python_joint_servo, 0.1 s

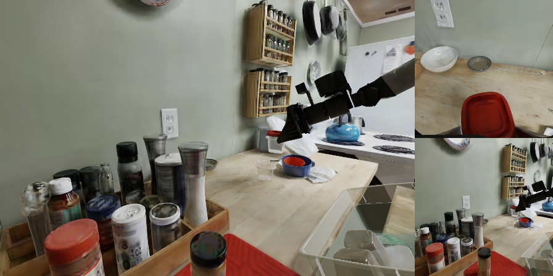R joints 11 84 49 11 -3 -2, 422 93 157, 88 23 -40, 26 -97 0, 70. Camera 130 688 289, 74 -64 -20, -66 -75 -1
arm.servo_j([0.198, 1.468, 0.855, 0.196, -0.053, -0.028])
arm.gripper.move(0.070)

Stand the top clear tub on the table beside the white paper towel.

arm.servo_j([0.223, 1.298, 0.699, 0.148, -0.033, -0.013])
arm.gripper.move(0.063)
